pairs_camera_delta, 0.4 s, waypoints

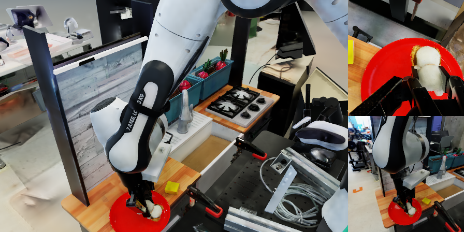R -74 266 835, 27 86 44, -24 50 -83, 33. Camera 752, 0 -83 -56

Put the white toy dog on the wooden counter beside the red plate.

position x=+7 y=-5 z=-7 rotation rx=-0.2 ry=+0.5 rz=-0.7 grip=-33
